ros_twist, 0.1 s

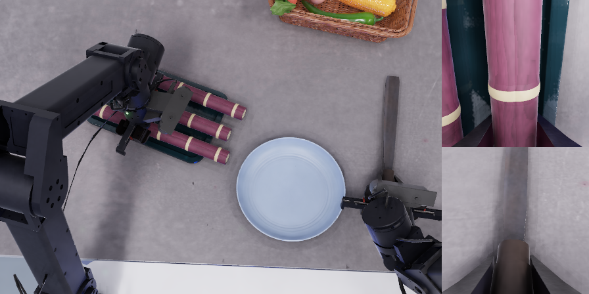R 249 -223 13, 83 -9 -55, -11 -99 -1, 26. L 345 237 20, 1 6 -100, -94 35 1, 28. Camera -13 11 852, 36 9 -93, 5 -100 -7

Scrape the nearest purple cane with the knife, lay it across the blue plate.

right_twist: {linear: {x: -0.003, y: -0.006, z: 0.039}, angular: {x: -0.02, y: 0.06, z: 0.02}}
right_gripper: {position: 0.000}
left_twist: {linear: {x: 0.000, y: 0.000, z: 0.000}, angular: {x: 0.00, y: 0.00, z: 0.00}}
left_gripper: {position: 0.000}
